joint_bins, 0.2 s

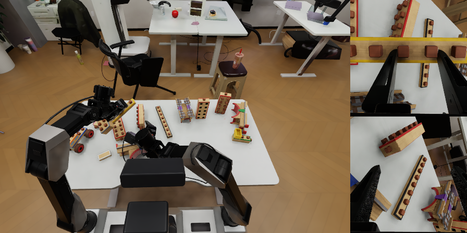R joints 59 121 -77 -15 -34 -39, 349 75 162, 85 38 -37, 51 -41 76, 83. L joints -18 110 -95 29 1 -52, 444 177 214, 72 -18 -67, 33 -76 56, 45. Camera -86 -54 804, 62 -4 -78, -4 -100 1

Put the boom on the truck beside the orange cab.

128 128 128 128 128 128 225 142 122 139 128 113 161 0
